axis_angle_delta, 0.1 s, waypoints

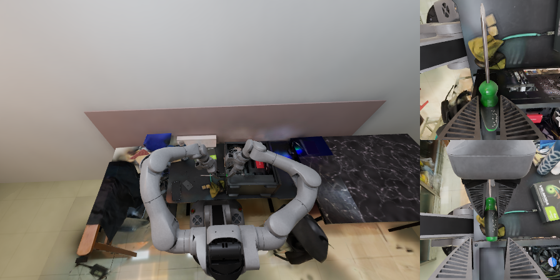R 460 -86 327, 2 35 -93, 100 -7 0, 59. L 467 -12 268, -3 -37 -93, 100 -6 -1, 33. Camera -103 38 1414, 62 0 -78, -3 -100 -2

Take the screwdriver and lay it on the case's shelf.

right rotation: -0.02 -0.69 -0.72 0.7; gripper: 5.9
left position: 0.0 0.0 0.1; rotation: 0.14 -0.52 -0.84 0.2; gripper: 2.3
